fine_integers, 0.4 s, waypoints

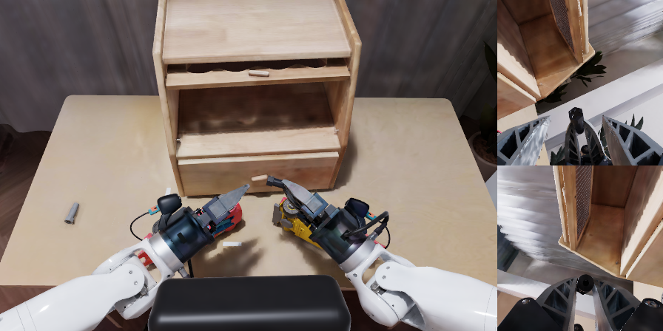R 375 -82 246, 71 66 23, 27 4 -96, 14. L 365 0 250, 59 -79 19, -42 -9 90, 49. Camera -4 2 853, 58 -2 -81, -2 -100 1
37544,-8193,24550,-13125,4497,-8238,1363,36506,-34,24980,14243,1722,8618,4854

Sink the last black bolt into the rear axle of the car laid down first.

37211,-6501,25350,-12140,4776,-8144,0,36600,-253,25318,13980,1902,8675,4881
